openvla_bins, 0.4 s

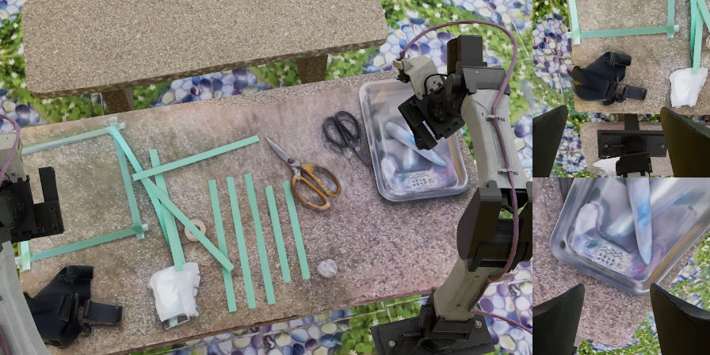R 326 -86 1190, -20 13 97, 79 -56 24, 62. L -377 75 947, -11 -7 99, 98 -17 10, 87. Camera 1212, 0 -40 -92

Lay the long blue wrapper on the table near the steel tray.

130 130 187 122 122 105 164 128 128 128 128 128 128 255
